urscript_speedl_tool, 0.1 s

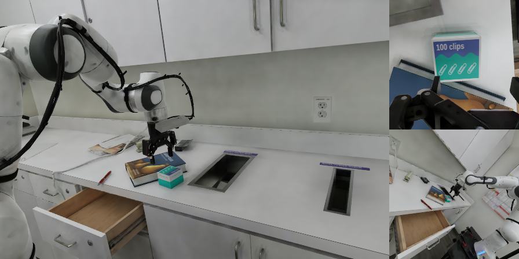R -174 398 960, -2 100 0, -70 -1 -72, 88. Camera 506, -3 28 96, 99 11 0

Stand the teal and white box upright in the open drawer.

speedl(in_tool([0.011, -0.022, -0.007, 0.00, 0.02, -0.11]), a=5)
rq_move(0)
